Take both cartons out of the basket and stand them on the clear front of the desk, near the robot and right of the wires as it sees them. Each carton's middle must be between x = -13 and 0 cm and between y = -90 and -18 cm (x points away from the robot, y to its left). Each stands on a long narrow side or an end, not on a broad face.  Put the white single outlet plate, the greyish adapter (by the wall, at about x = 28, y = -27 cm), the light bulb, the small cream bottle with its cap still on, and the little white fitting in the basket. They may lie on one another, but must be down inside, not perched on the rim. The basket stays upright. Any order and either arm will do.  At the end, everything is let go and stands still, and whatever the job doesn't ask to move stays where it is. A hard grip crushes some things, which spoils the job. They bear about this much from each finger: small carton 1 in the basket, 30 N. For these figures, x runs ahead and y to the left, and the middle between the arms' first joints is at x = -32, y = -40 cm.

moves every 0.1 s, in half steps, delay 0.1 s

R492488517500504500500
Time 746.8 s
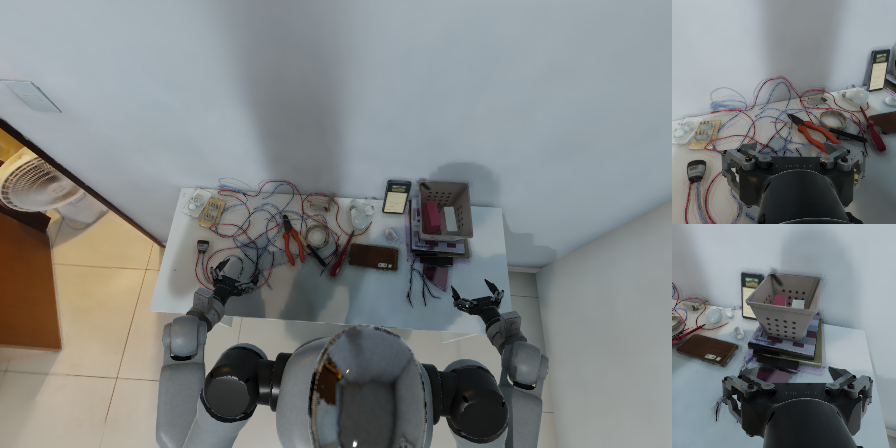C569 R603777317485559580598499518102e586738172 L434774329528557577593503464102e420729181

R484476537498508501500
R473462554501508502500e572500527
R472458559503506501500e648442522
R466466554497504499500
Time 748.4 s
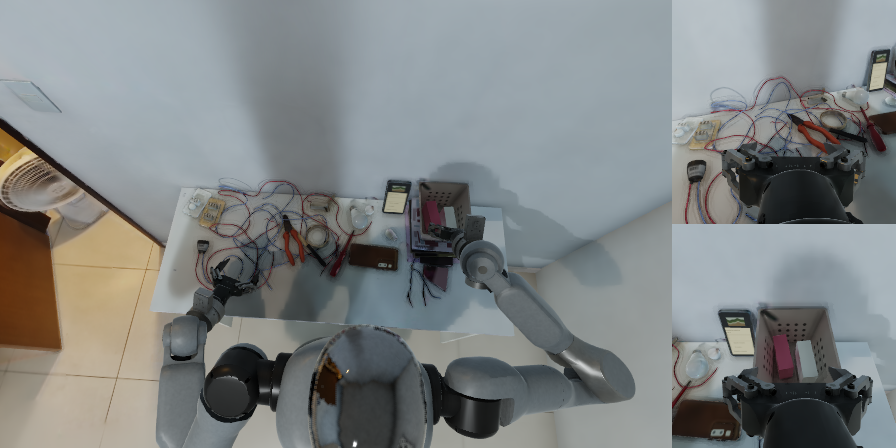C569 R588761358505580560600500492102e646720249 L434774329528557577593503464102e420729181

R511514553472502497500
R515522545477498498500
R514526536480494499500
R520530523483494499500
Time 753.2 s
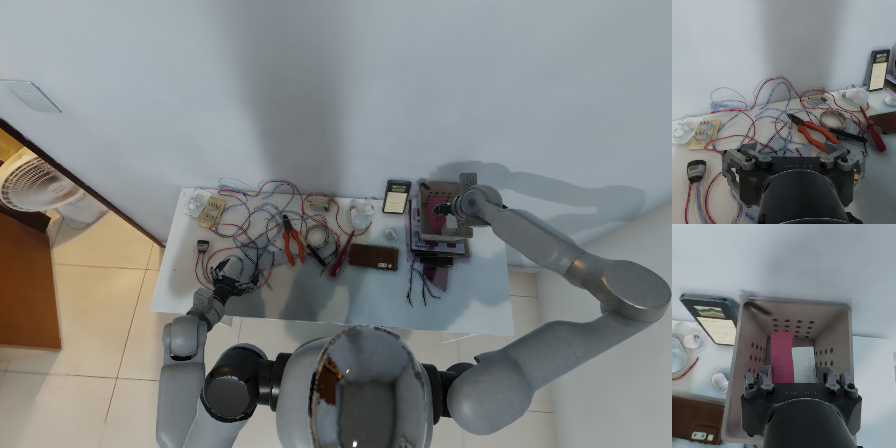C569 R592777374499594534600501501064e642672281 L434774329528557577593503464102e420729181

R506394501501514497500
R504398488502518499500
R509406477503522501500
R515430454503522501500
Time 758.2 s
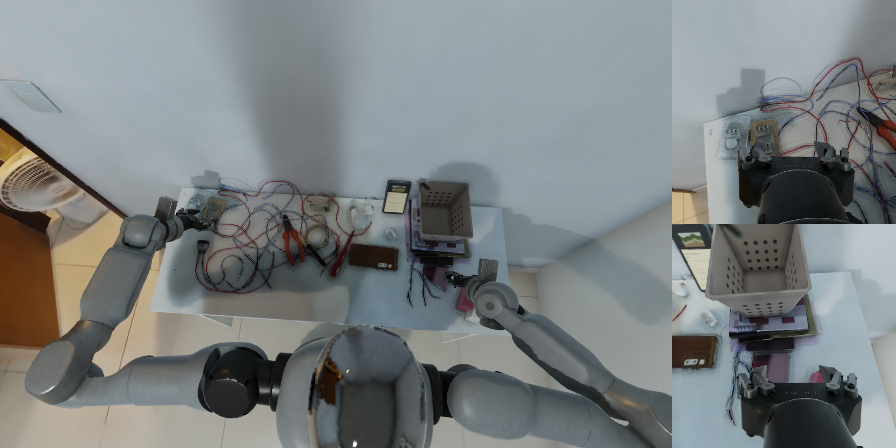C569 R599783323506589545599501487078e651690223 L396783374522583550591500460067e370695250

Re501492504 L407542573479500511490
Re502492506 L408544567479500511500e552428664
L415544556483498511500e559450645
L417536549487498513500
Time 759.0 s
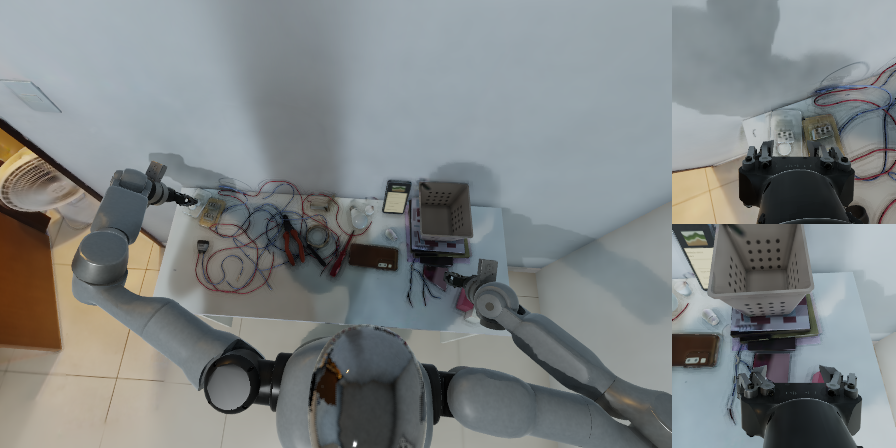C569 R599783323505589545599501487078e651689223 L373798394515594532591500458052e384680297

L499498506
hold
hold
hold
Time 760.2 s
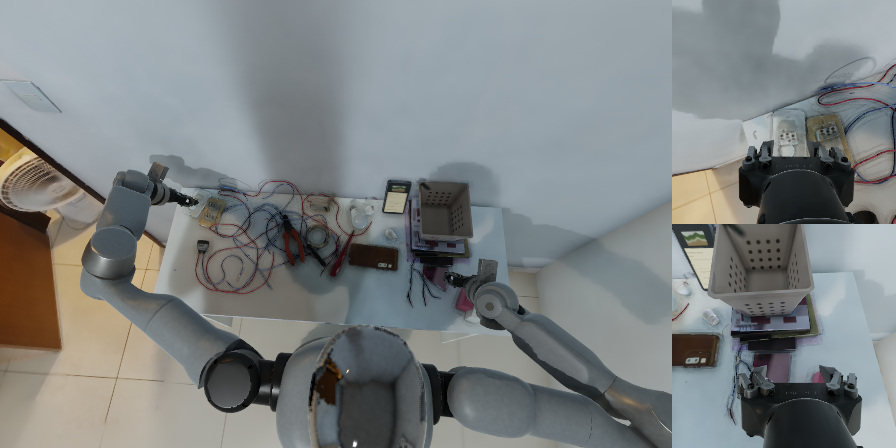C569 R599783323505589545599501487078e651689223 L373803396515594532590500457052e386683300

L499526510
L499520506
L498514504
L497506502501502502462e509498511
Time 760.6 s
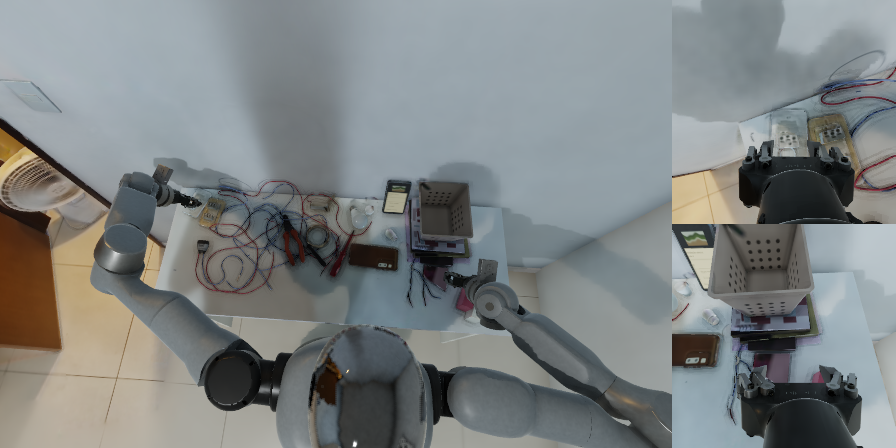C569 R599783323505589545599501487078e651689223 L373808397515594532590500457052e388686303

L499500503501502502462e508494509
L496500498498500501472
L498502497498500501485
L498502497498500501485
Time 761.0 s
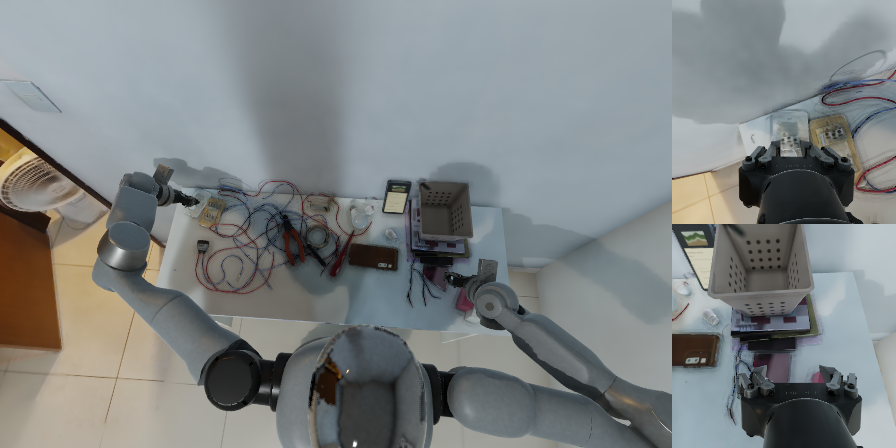C569 R599783323505589545599501487078e651689223 L373808398515593532590500456030e389686305

L496502498498500501485
hold
hold
hold
hold
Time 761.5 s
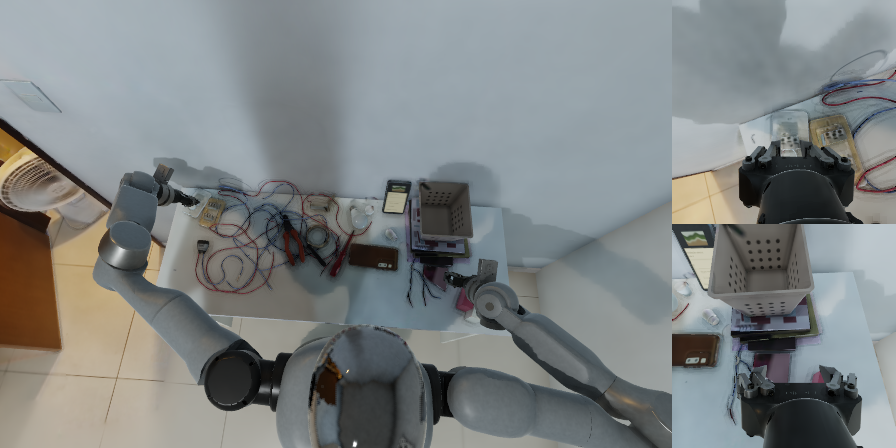C569 R599783323505589545599501487078e651689223 L373808398515594532590501456030e389685305

L498480494
L499460491
L511442491
L525438484502498499490
L550444470
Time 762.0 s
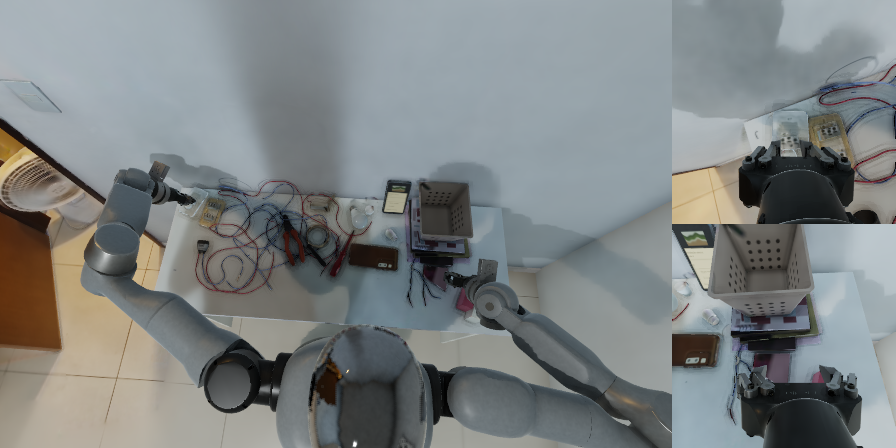C569 R599783323505589545599501487078e651689223 L372800395513594531590502457030e386680300

L572454460502498496490
L602470448501496494490
L619482441499496496490e470482432
L635490433499498496490e475488440
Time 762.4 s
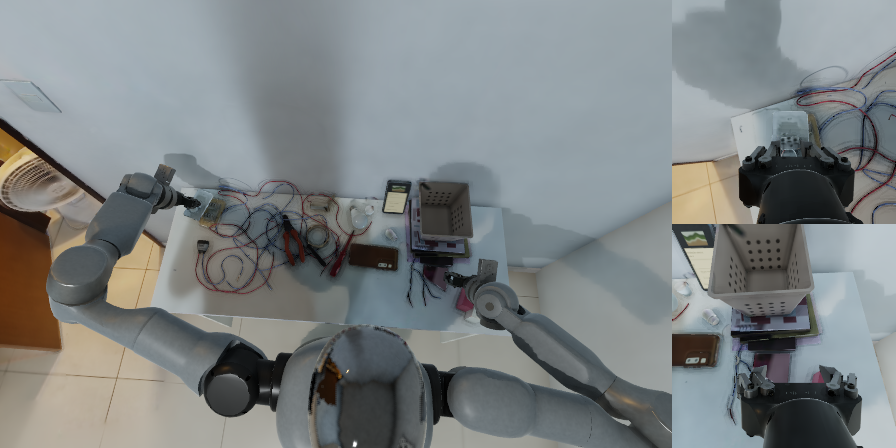C569 R599783323505589545599501487078e651689223 L384792387511594533592502462030e378674285

L636492430501498497490
L638496426499498496490
L639492431499498496490
L636488435502496496490e495496482
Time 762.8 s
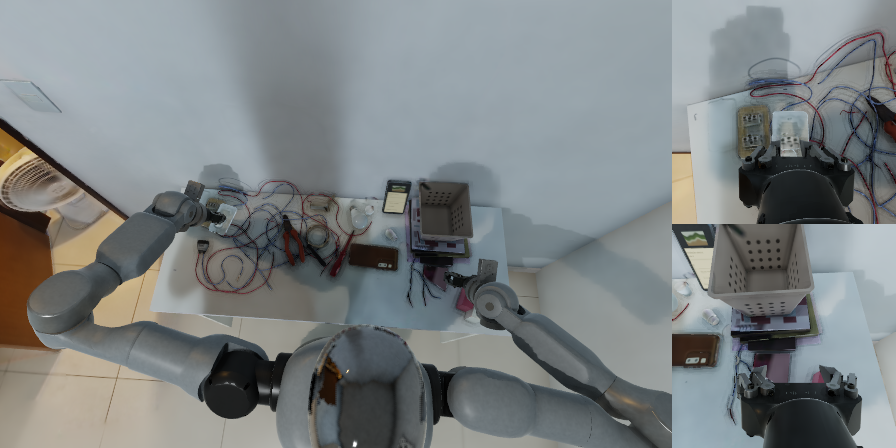C569 R599783323505589545599501487078e651689223 L407791373510594532594502466030e374674275

L634490431501496497490
L631494426499496498490
L630488432502498499490
L630490432502498499490e529454555
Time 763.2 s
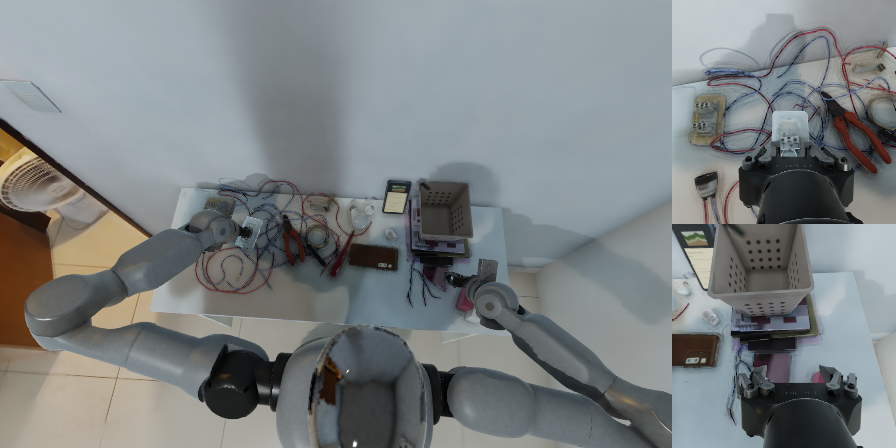C569 R599783323505589545599501487078e651689223 L431790360509594533596501472030e375672276

L630492432501496497490e543448577
L625498432500496500490
L628502433500496500490
L633502440499496498490
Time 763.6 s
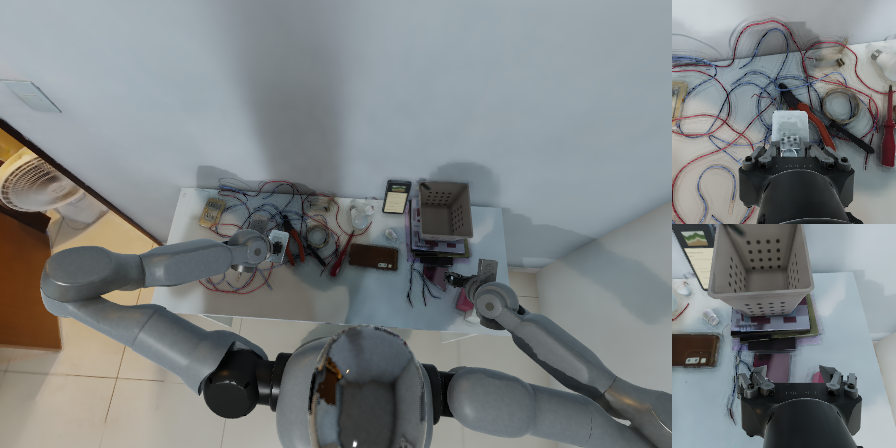C569 R599783323505589545599501487078e651689223 L456789347507594534597501478030e384665291

L632504442499496498490
L631504448502494499490
L631506445501494497490e611540607
L631506445499494498490e613558593
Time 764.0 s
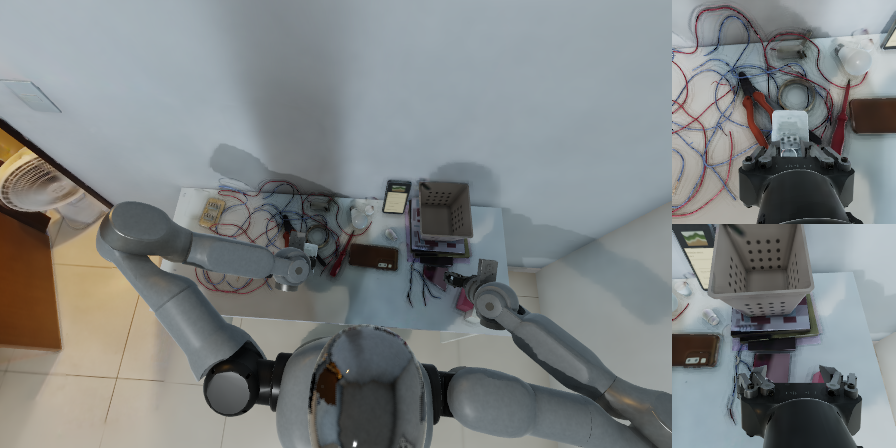C569 R599783323505589545599501487078e651689223 L481791336504594535599502484030e405665315

L631504448499494498490
L630506453501494497490
L621510459501492497490e628572553
L607522463501494497490e613578538
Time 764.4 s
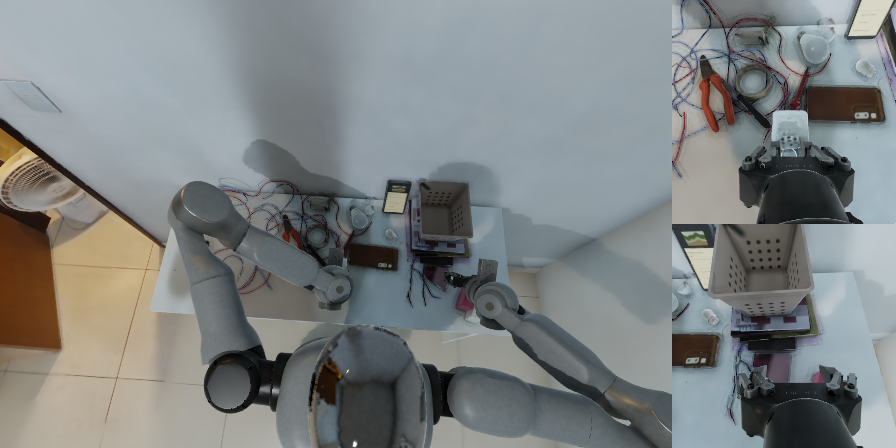C569 R599783323505589545599501487078e651689223 L505793325502594534599502488030e430676331

L598530467501494497490
L573538476
L557544484
L533544495e538548499
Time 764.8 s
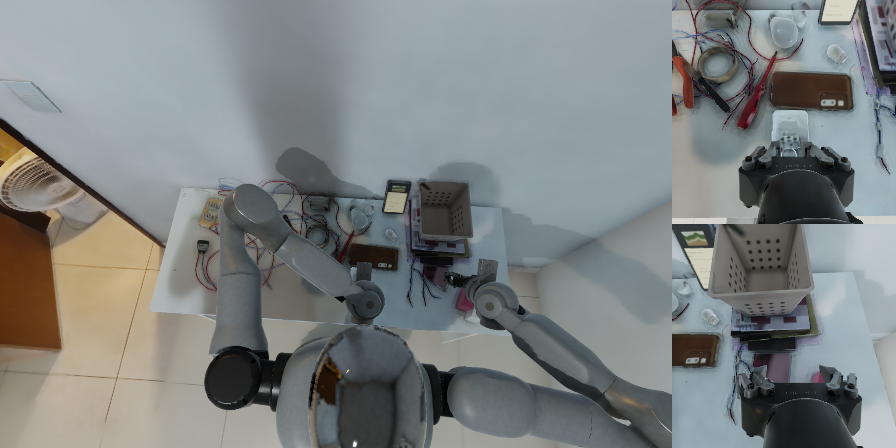C569 R599783323505589545599501487078e651689223 L523800318502594534600501491030e450689336

L519542497e523544499
L507532500
L506522501
L503510505502498499518
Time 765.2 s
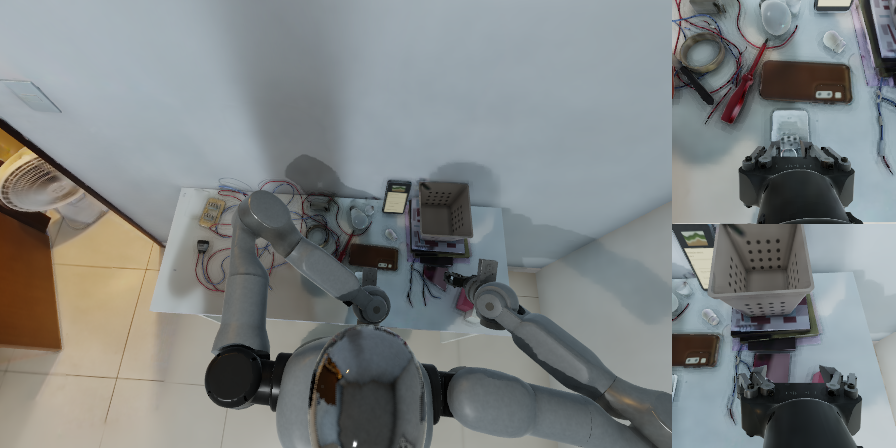C569 R599783323505589545599501487078e651689223 L526807317502594534600501491030e455696336

L504502502502498499518
L504498502500498500515
L501498502500500500505
L502498503
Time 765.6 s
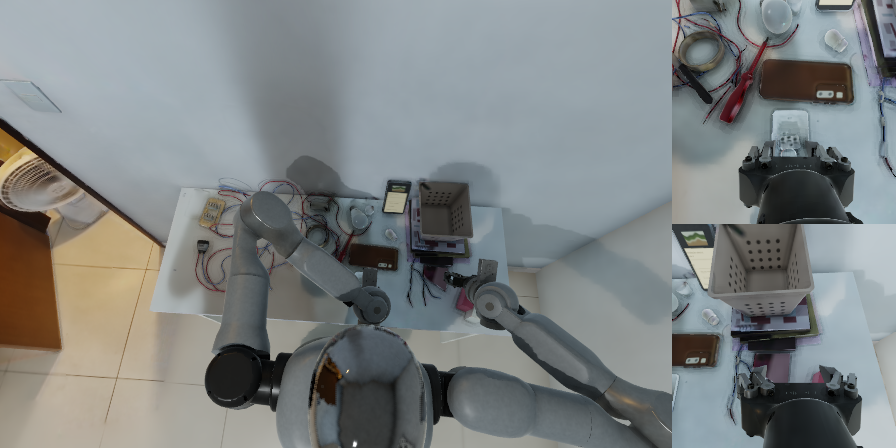C569 R599783323505589545599501487078e652689224 L526808317502594535600501492046e455696336

L504498502
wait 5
R473500503497500499500 L499480503
R447500506496500501500 L500462507
R417500509493496500500 L487450513
R406500509491494501500 L473448518502502499500
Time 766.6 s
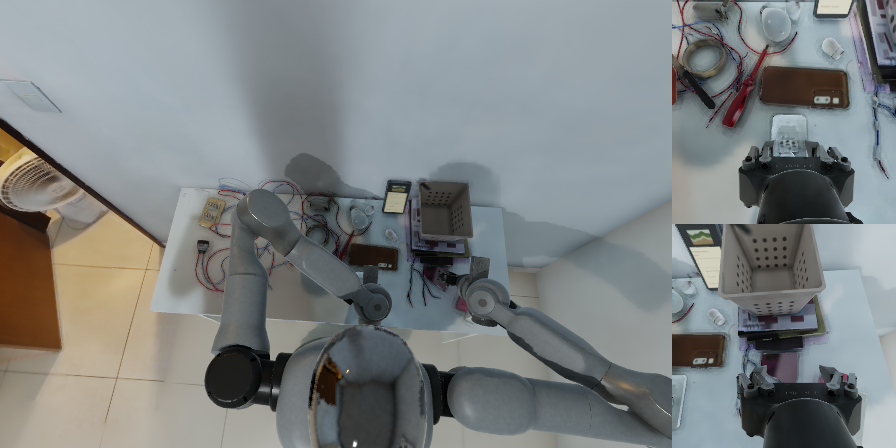C569 R593783324505590543599501486078e652689235 L526803319502594535600501492047e453693336

R388500511491492501500 L449450528502506499500
R383500512491494501500 L434454534502508499500
R382506503491492501494e456522663 L412464541503508501500
R386512498493494500494e442536648 L399472542503510501500
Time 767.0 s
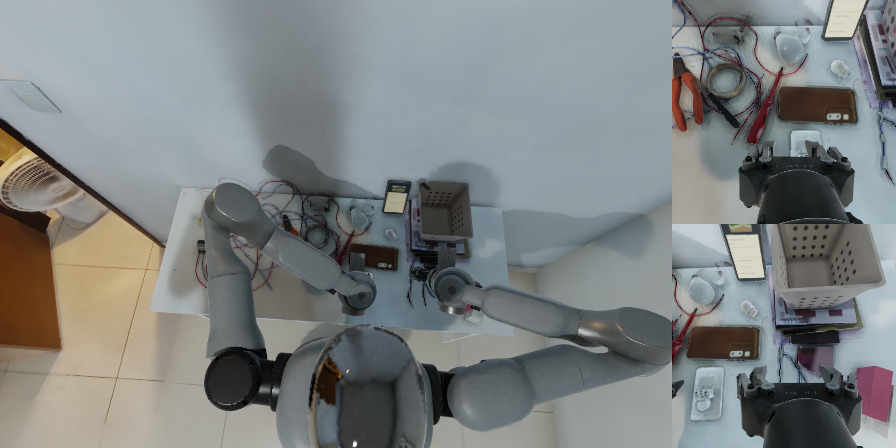C569 R571784325504593536599501489078e649688266 L516793326505593537599500488047e437683333

R384524483491496501488 L387478543503510501500
R386530476493494500488 L389480542503510501500
R392536470494496502488 L387482536504508502500
R394540466494496502488 L388482533506506501500
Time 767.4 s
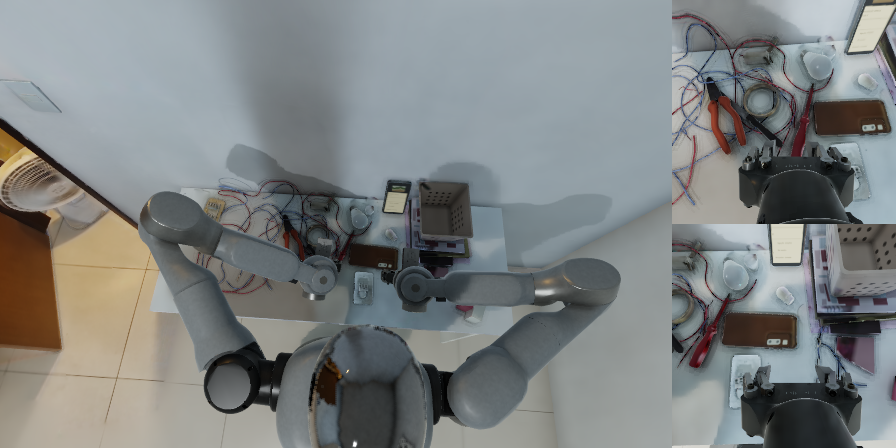C569 R549788322502595532600501491065e634695294 L494788336508592539598500480047e410674320

R407540470496496501489e398524596 L388486523504506499500e373494382
R418540477497498499493e401512582 L386488520504504499500e378510365
R442534488 L394490514503502498500
R453532490 L405492512503500498500
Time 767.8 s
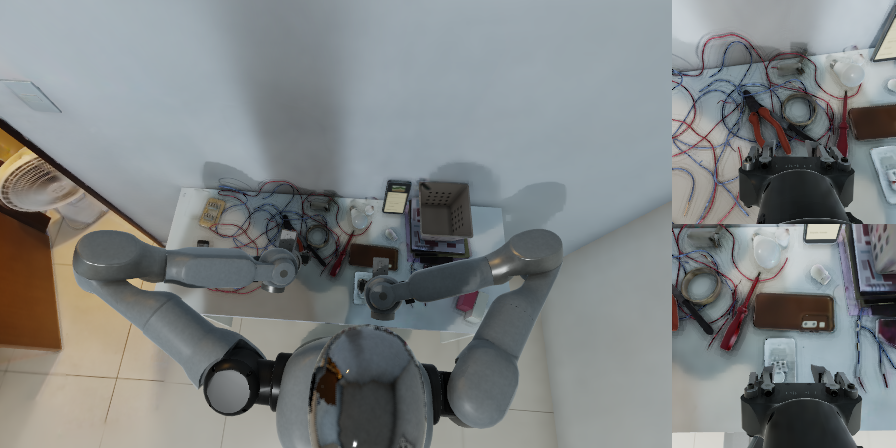C569 R531796317501596530600501492054e616700311 L472785343510590543597501476047e385673297

R478520495e456484528 L420494509503500498500
R493508497e474460522 L433496508
R504498507 L463498505
R502500503 L488500503
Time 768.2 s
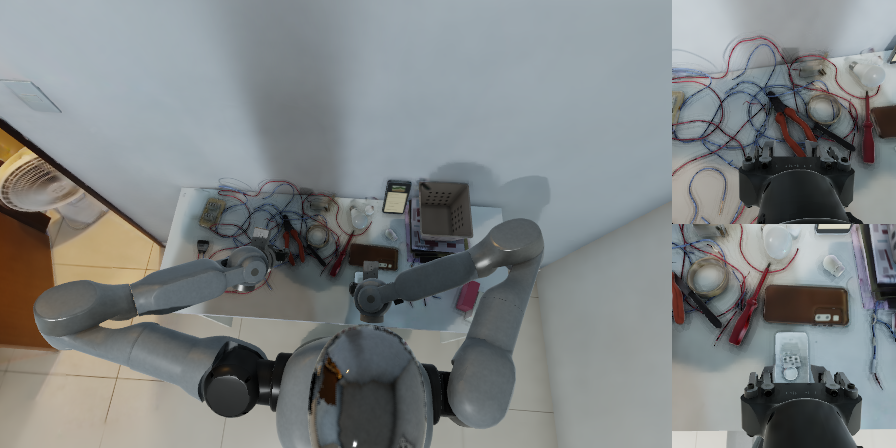C569 R526799316502596529600501492053e608698317 L457783345511589544597500475047e373680274

hold
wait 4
R499514503500498500500
R499528506
R501540504500498500500e484498508
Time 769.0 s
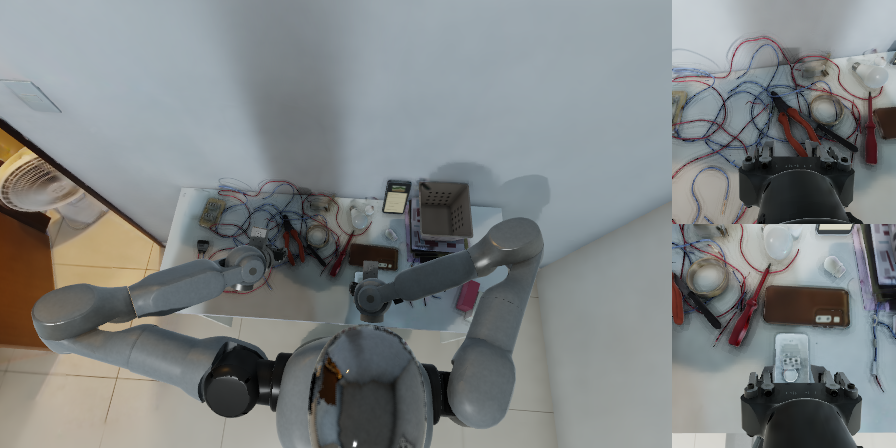C569 R526801316501596529600501492053e607698317 L456783345511589544597500475047e372680273

R501546504e480498510
R504536507
R503526505
R499512503500498500462
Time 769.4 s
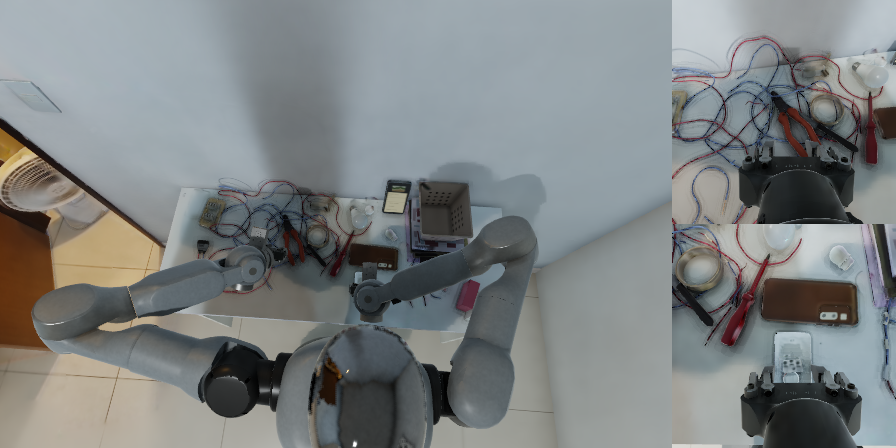C569 R526808317501596529600501493053e604699318 L456783345511589544597500475047e372680273

R500504500500498500462e495494503
R498500501500500500471
R500500500499500498486
R500500500500500500486
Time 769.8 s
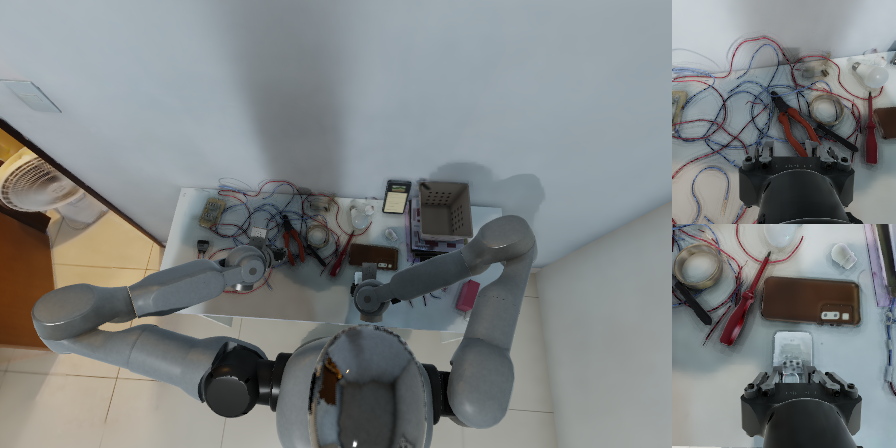C569 R526809317501596529600501494030e604698319 L456783345511589544597500475047e372680273

R500500500500500500486
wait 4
R501480502
R501462504
R505440516
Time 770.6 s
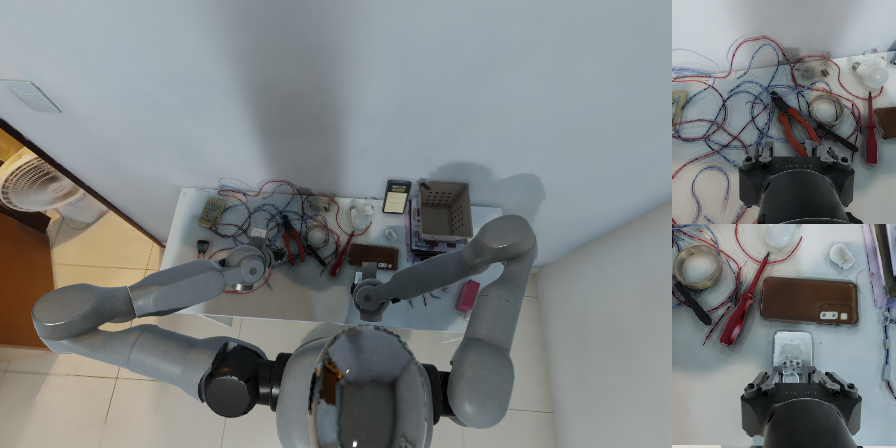C569 R526807317502596529600500493030e605697318 L456783345511589544597500475047e372680273

R510432520
R522420531
R533416536
R548412545
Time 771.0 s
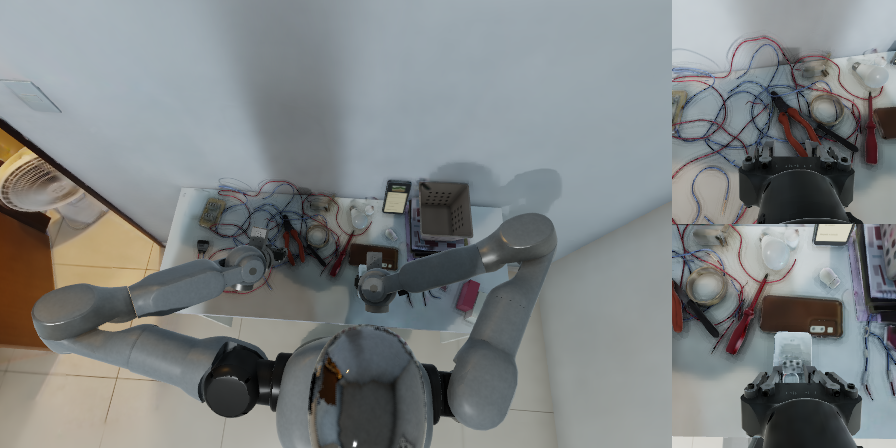C569 R530794321502596528600500494030e611688315 L456783345511589544597500475047e372680273

R556412549
R562412555e583460426
R565412555e578470422
R568418556
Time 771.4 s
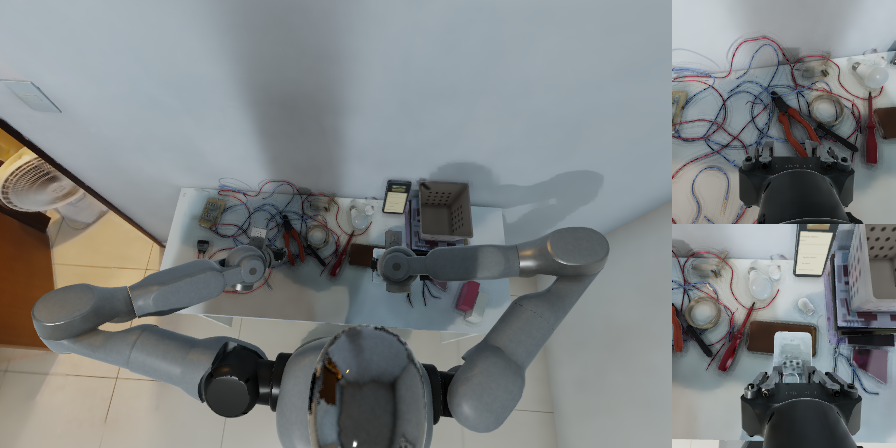C569 R541777330502596528600500495030e626678303 L456783345511589544597500475047e372680273

R568422561
R575436563
R580446567
R586464570
